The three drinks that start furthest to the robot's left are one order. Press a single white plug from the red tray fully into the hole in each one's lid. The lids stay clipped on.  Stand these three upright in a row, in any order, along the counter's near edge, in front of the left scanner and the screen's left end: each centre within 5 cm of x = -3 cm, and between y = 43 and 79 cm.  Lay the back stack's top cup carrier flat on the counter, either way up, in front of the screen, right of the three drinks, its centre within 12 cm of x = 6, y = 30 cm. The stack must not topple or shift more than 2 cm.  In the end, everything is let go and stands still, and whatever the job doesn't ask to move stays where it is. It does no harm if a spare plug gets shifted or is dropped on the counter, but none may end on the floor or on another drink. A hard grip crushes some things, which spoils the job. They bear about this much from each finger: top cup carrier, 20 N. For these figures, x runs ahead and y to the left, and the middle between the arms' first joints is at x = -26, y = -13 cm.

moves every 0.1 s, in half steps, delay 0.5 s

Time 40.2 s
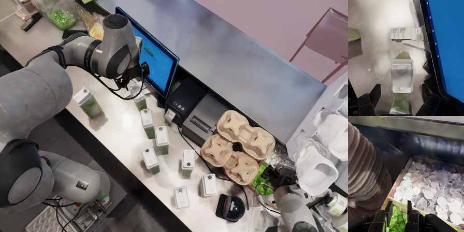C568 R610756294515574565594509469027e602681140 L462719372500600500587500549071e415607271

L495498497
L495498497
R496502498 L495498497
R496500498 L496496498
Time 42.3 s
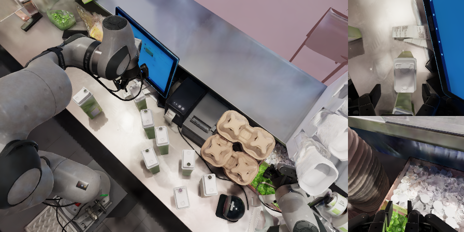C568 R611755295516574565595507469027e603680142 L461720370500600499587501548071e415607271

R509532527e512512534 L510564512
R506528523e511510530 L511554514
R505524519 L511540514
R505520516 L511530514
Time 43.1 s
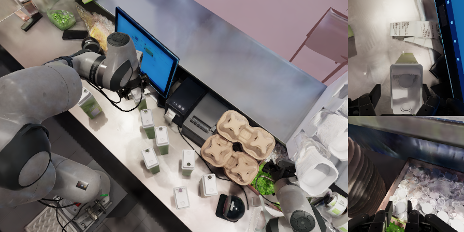C568 R613761301516575564595506468027e606681149 L461736370500600498587501549071e418607279

R502512512 L509510511
R500510510 L508510509
R502506509 L507508505
R501502504 L505506503
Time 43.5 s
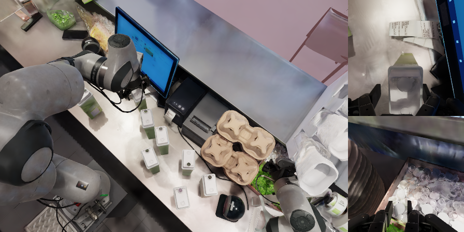C568 R614762302517575564595507468027e606681150 L461738370500600498587501549071e419608280

L504502502
hold
L500496503
L500496503
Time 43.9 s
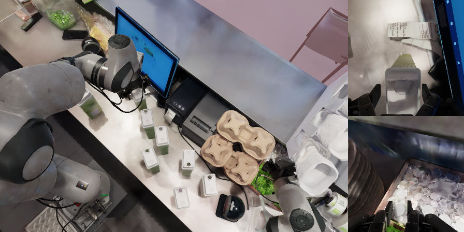C568 R614763303516575565595506469027e607681151 L461739371501600499587500549071e419608281

L500496503
L500496503
L498496501
hold
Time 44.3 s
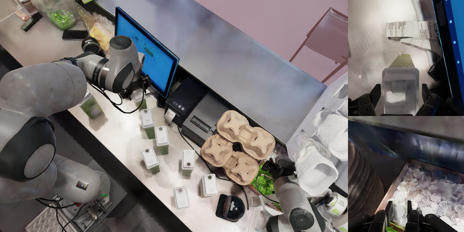C568 R614764303516574565595507469027e607681152 L462740371501600499588500548071e420608282

hold
hold
hold
hold
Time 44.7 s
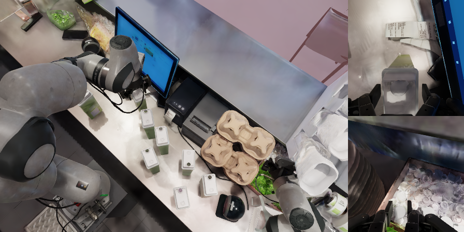C568 R614764303516574565595507469027e607682152 L462740372500600500588500548071e420608282

hold
hold
R497500500500498500473 L499498498500498500460
R497500500500498500473 L499498498500498500460
R497498500500498500476 L499498498500500500460
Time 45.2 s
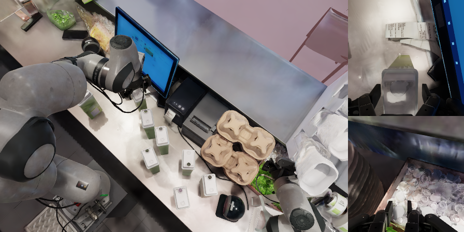C568 R614764303516574565595507468027e607682152 L462740372500600500588500548071e420608282

R497498500500498500483 L499498498500500500460
R497500500498498501483e501488504 L499498498500500500460
R499500498498498501483e501488504 L499498498500500500460
L499498498500500500460
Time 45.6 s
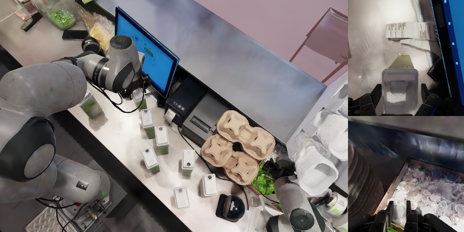C568 R614764303516574565595507468021e607682151 L462740372500600500587500549063e420608282

hold
hold
hold
R504500499
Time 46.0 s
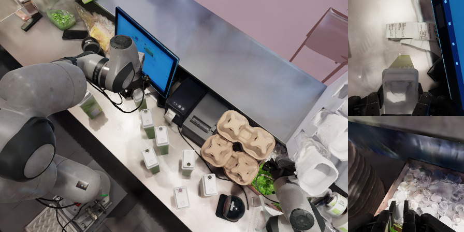C568 R614763303516574565595507469017e607682151 L462739372500600500587500549053e420608282

R504500499
R504500499
hold
hold
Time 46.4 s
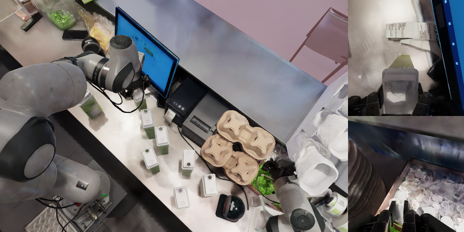C568 R613764303515574565595508469017e607682151 L462739372500600500587500549053e420608282

hold
R498500504
R497502505
R498502504
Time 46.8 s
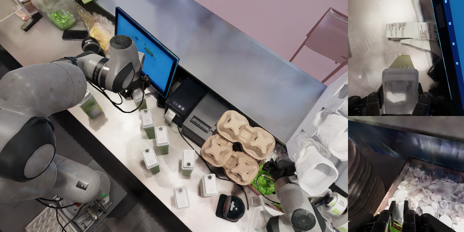C568 R614764303515574565595508469017e607681152 L462739372500600500587500549053e420608282

hold
hold
hold
hold
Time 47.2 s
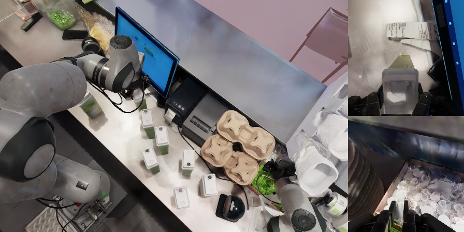C568 R614763303515575565595507470017e607680152 L462739372500600500587500549053e420608282

hold
hold
hold
hold
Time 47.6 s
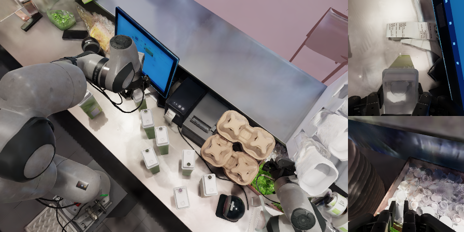C568 R614764303515575565595507470017e607680152 L462739371500600500587500549053e419608282

hold
R500498500
R499496498 L501496502
R499492498 L501490502
R497488497 L501484502
R497482493 L501470502
R497476490 L501458502
R495468484 L491456508500508500490
R494462477 L480456514500514500490
R490462462 L463468525500524500490
R487462449 L448482531498532501490
